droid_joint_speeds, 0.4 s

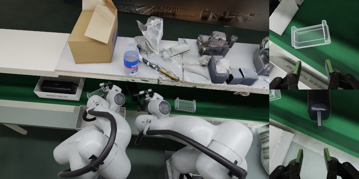R joints 29 -19 26 -169 48 181 -16, 327 -22 175, 41 31 -86, 46 -88 -10, 51. L joints 43 -41 -78 -171 -13 168 -49, 391 269 142, 42 44 -79, 53 -83 -18, 58. Camera -182 6 1225, 52 4 -85, 9 -100 1

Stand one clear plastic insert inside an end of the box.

[-0.11, 0.59, 0.08, 0.29, 0.04, 0.58, -0.19, 0.44, 1.00, 0.40, -0.59, 0.03, 0.13, 0.85, -0.14, 0.41]
